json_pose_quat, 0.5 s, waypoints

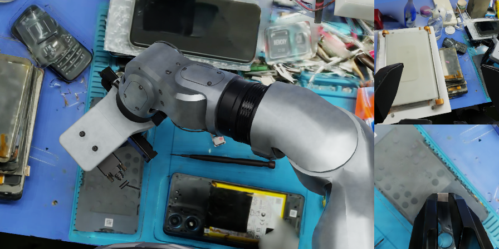R 208 79 14, -30 36 -88, 75 66 1, 11. L 150 288 272, 77 -27 -58, -32 -95 2, 82. Camera 147 -5 860, 9 -1 -100, 2 -100 1
{"right": {"position": [0.208, 0.079, 0.014], "rotation": [0.218, -0.397, -0.886, -0.104], "gripper": 0.011}, "left": {"position": [0.150, 0.288, 0.272], "rotation": [0.082, 0.878, -0.140, 0.451], "gripper": 0.082}}

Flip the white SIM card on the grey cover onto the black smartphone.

{"right": {"position": [0.208, 0.076, 0.012], "rotation": [0.214, -0.390, -0.891, -0.091], "gripper": 0.019}}
